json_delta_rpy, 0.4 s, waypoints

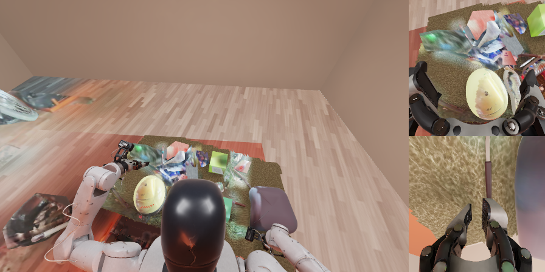R 180 -394 26, 11 -2 -99, 93 -36 11, 15. L 455 344 388, 80 -21 -57, -27 -96 -2, 121. Camera -45 -34 1146, 68 3 -73, 6 -100 2

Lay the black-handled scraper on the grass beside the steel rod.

{"right": {"position": {"x": 6.8, "y": 7.1, "z": 3.0}, "rotation": {"roll": 1.8, "pitch": 6.4, "yaw": -5.1}, "grip": 0.17}}
